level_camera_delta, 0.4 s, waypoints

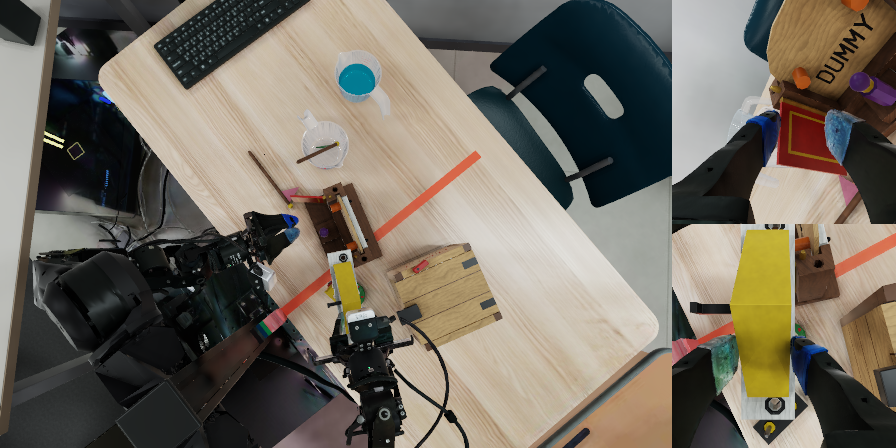R 29 890 -99, -18 75 63, 98 8 20, 32. L -76 948 58, 91 22 37, 1 85 -52, 30. Camera 1074, 0 100 6, 100 0 0

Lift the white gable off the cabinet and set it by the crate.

R528567371501550495468 L534524514553512508499
